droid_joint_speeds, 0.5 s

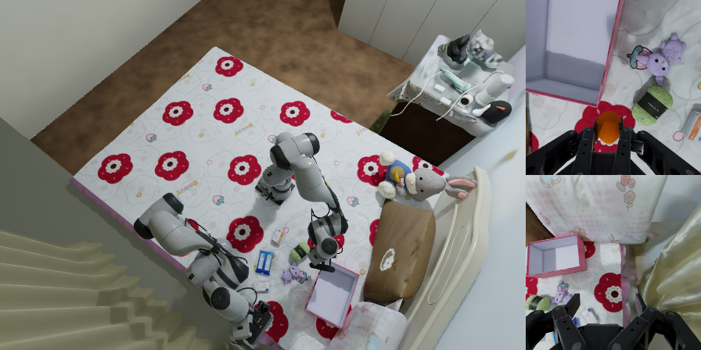R joints -6 -63 -5 -158 1 123 -9, 352 -359 432, 48 0 -88, -1 -100 -1, 90. L joints -18 -3 -12 -141 8 138 30, 419 86 173, 5 8 -100, -91 -40 -8, 32. Camera 296 -279 1729, -24 32 -91, 80 60 0

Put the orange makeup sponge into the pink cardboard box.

[0.00, 0.00, 0.00, 0.00, 0.00, 0.00, 0.00, 0.00, 0.08, 0.33, 0.01, 0.44, -0.03, 0.10, 0.43, 1.00]
